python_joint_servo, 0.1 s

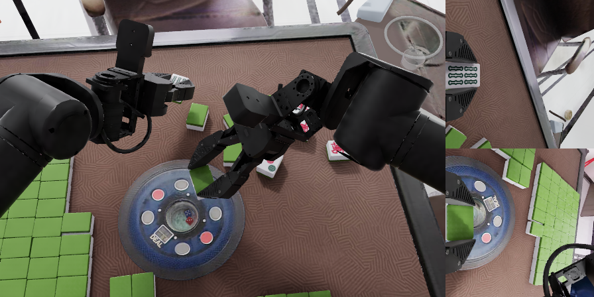R joints -66 -33 75 -83 -31 20 63, 474 43 86, -18 68 -71, 97 26 0, 49. L joints -64 32 -61 -77 75 47 18, 680 84 90, 65 -30 -70, -42 -91 1, 35. Camera 161 28 752, 49 -3 -87, -7 -100 0
right.servo_j([-1.151, -0.577, 1.308, -1.444, -0.546, 0.348, 1.098])
right.gripper.move(0.049)
left.servo_j([-1.125, 0.564, -1.061, -1.341, 1.315, 0.825, 0.320])
left.gripper.move(0.035)

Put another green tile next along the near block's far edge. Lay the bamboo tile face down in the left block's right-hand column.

right.servo_j([-1.134, -0.619, 1.302, -1.584, -0.576, 0.443, 1.016])
right.gripper.move(0.005)
left.servo_j([-1.151, 0.645, -1.123, -1.419, 1.238, 0.828, 0.116])
left.gripper.move(0.000)
